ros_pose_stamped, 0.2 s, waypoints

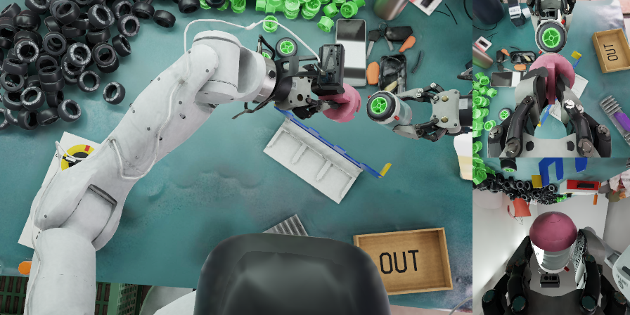R 459 -255 213, 0 90 -44, -100 0 -1, 60. L 459 -120 289, 1 -85 -53, -100 0 -1, 9. Camera 167 31 1299, 17 1 -99, 7 -100 0
right_pose: {position: {x: 0.4593, y: -0.2552, z: 0.2132}, orientation: {x: -0.601, y: 0.600, z: 0.371, w: 0.375}}
right_gripper: {position: 0.0595}
left_pose: {position: {x: 0.4587, y: -0.1203, z: 0.2888}, orientation: {x: 0.620, y: -0.619, z: 0.343, w: 0.339}}
left_gripper: {position: 0.0094}

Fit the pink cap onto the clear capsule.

right_pose: {position: {x: 0.4594, y: -0.2550, z: 0.2133}, orientation: {x: -0.602, y: 0.600, z: 0.371, w: 0.375}}
right_gripper: {position: 0.0190}
left_pose: {position: {x: 0.4596, y: -0.1277, z: 0.2912}, orientation: {x: 0.621, y: -0.618, z: 0.344, w: 0.338}}
left_gripper: {position: 0.0000}
